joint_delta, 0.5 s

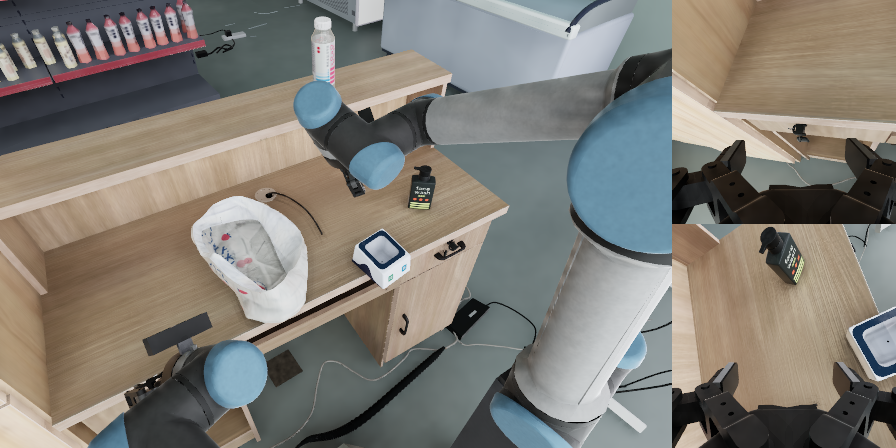R joints -169 -82 111 -131 -120 118, 529 -213 214, 27 -46 -85, -88 23 -41, 85. L joints -248 -119 157 -118 -48 -79, 339 285 100, 57 37 -73, 22 -93 -30, 85. Camera -66 184 777, 60 -35 -71, -51 -86 0

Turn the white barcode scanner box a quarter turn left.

R495478540491535568501 L500500500500500500501
